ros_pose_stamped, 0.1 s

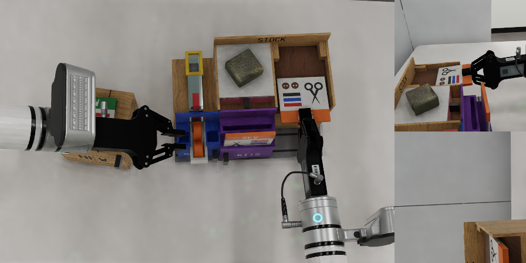R 428 -149 121, 99 11 -9, -8 -1 -100, 6. L 369 50 157, 11 -85 -52, -99 -8 -7, 14. Camera 165 10 905, 28 1 -96, 5 -100 0
right_pose: {position: {x: 0.4280, y: -0.1486, z: 0.1210}, orientation: {x: -0.549, y: 0.491, z: -0.452, w: 0.503}}
right_gripper: {position: 0.0059}
left_pose: {position: {x: 0.3686, y: 0.0502, z: 0.1571}, orientation: {x: 0.628, y: -0.603, z: 0.382, w: 0.310}}
left_gripper: {position: 0.0141}

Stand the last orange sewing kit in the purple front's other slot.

right_pose: {position: {x: 0.4168, y: -0.1489, z: 0.1459}, orientation: {x: -0.561, y: 0.477, z: -0.455, w: 0.500}}
right_gripper: {position: 0.0000}
left_pose: {position: {x: 0.3688, y: 0.0502, z: 0.1571}, orientation: {x: 0.628, y: -0.603, z: 0.382, w: 0.310}}
left_gripper: {position: 0.0130}
